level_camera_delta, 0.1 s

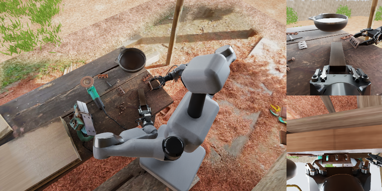R 69 1207 813, -90 25 -35, 36 0 -93, 83. L 6 1216 637, -14 40 90, 99 0 16, 46. Camera 1228, 0 86 51, 100 -1 0

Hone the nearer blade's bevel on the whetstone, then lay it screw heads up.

R500500499500500500481 L500500500500500500454
